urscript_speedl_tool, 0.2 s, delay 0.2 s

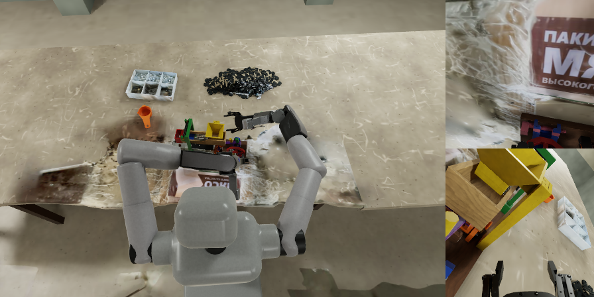R 15 1058 722, -91 39 12, -16 -62 77, 63. L 77 1066 520, 29 83 47, -96 26 12, 16. Camera 1145, -1 88 48, 100 1 0

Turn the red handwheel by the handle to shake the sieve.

speedl(in_tool([0.000, 0.000, 0.000, 0.00, 0.00, 0.00]), a=5) # right
rq_move(25) # right
speedl(in_tool([0.023, 0.041, 0.035, 0.00, 0.00, 0.00]), a=5) # left
rq_move(223) # left
